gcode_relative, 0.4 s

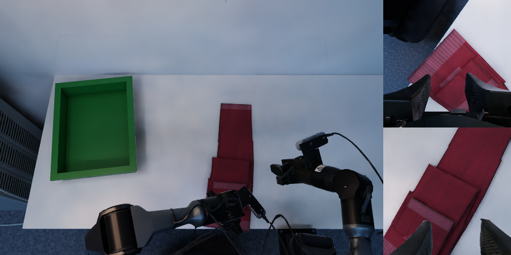R 211 -208 229, 38 45 -81, 41 -87 -29, 34. L 91 -53 103, -1 -2 -100, 82 58 -2, 43. Camera 7 42 1063, 36 -1 -93, -2 -100 0

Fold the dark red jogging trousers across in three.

T1 G91 G1 X0.0 Y0.0 Z0.0 A0.0 B0.0 C0.0 S34.1
T2 G91 G1 X-6.5 Y51.5 Z-18.6 A1.7 B0.2 C-32.7 S43.7
